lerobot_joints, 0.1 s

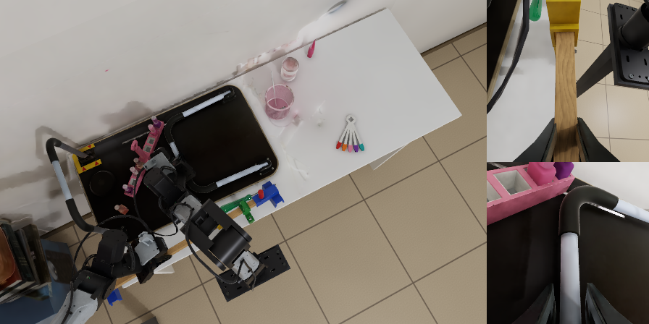R joints 21 104 40 21 34 -7, 409 -197 33, 76 -31 -57, -1 -88 47, 27. L joints -46 81 42 -16 36 23, 153 -55 95, -11 -74 -67, -97 -6 23, 16. Camera 15 -224 1249, 23 -12 -97, -45 -89 0
{"right_j1.pos": 20.7, "right_j2.pos": 104.2, "right_j3.pos": 40.1, "right_j4.pos": 20.9, "right_j5.pos": 33.9, "right_j6.pos": -7.4, "right_grip.pos": 27, "left_j1.pos": -46.4, "left_j2.pos": 81.4, "left_j3.pos": 41.8, "left_j4.pos": -15.9, "left_j5.pos": 36.2, "left_j6.pos": 22.6, "left_grip.pos": 16}

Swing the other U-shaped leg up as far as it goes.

{"right_j1.pos": 20.8, "right_j2.pos": 104.3, "right_j3.pos": 40.2, "right_j4.pos": 20.6, "right_j5.pos": 34.3, "right_j6.pos": -7.0, "right_grip.pos": 21, "left_j1.pos": -46.4, "left_j2.pos": 81.4, "left_j3.pos": 41.8, "left_j4.pos": -16.0, "left_j5.pos": 36.2, "left_j6.pos": 22.6, "left_grip.pos": 0}
